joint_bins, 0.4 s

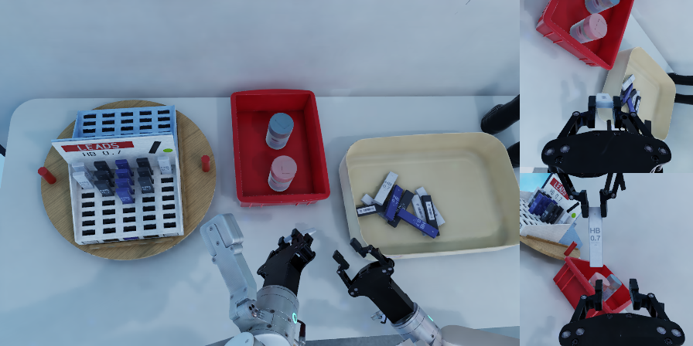R joints 52 49 -105 -103 5 -13 -52, 427 -22 151, 72 66 19, 40 -62 67, 31. L joints -65 52 71 -132 -136 -24 66, 437 88 208, 71 -28 -65, 34 -68 66, 19. Camera 300 203 868, 35 -10 -93, -3 -99 10

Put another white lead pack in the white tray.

134 153 135 99 176 141 148 114 116 145 126 140 118 175 130 24
